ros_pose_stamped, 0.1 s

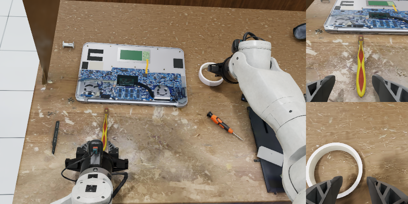R 633 -346 50, 54 -5 -84, -9 -100 0, 34. L 395 41 47, 83 -4 -55, -4 -100 1, 45. Camera 5 2 850, 55 -12 -83, -7 -99 10
right_pose: {position: {x: 0.6325, y: -0.3460, z: 0.0497}, orientation: {x: 0.958, y: -0.042, z: 0.285, w: 0.012}}
right_gripper: {position: 0.0335}
left_pose: {position: {x: 0.3952, y: 0.0407, z: 0.0471}, orientation: {x: 0.881, y: -0.017, z: 0.473, w: 0.012}}
left_gripper: {position: 0.0453}

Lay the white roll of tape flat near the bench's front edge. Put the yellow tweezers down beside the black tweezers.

right_pose: {position: {x: 0.6367, y: -0.3515, z: 0.0485}, orientation: {x: 0.957, y: -0.042, z: 0.286, w: 0.013}}
right_gripper: {position: 0.0342}
left_pose: {position: {x: 0.3923, y: 0.0350, z: 0.0432}, orientation: {x: 0.881, y: -0.017, z: 0.473, w: 0.012}}
left_gripper: {position: 0.0442}
